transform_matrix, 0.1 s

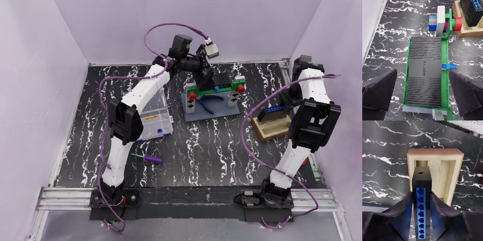R 370 -425 115, 7 -26 -96, -95 -31 1, 27. L 458 -89 240, 23 -87 -43, -97 -22 -7, 86. Camera -186 13 939, 51 2 -86, 1 -100 -2
right matrix: 0.296 -0.952 0.075 0.370 -0.917 -0.305 -0.256 -0.425 0.266 0.007 -0.964 0.115; gripper: 0.027
left matrix: 0.034 -0.972 0.233 0.458 -0.435 -0.224 -0.872 -0.089 0.900 -0.072 -0.430 0.240; gripper: 0.086

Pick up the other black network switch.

right matrix: 0.292 -0.953 0.083 0.371 -0.918 -0.304 -0.255 -0.424 0.268 -0.002 -0.963 0.117; gripper: 0.013
left matrix: 0.037 -0.973 0.229 0.458 -0.440 -0.222 -0.870 -0.089 0.897 -0.069 -0.436 0.238
